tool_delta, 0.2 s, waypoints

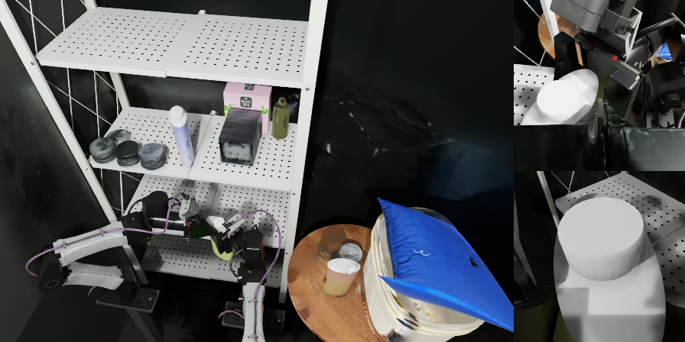R -130 1024 667, -73 4 69, 69 1 73, 48. L -134 950 620, 99 13 -4, -4 -1 -100, 0. Camera 1234, 0 73 68, 100 0 0

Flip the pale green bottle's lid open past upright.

R500500499500500500456 L498493512504503502500
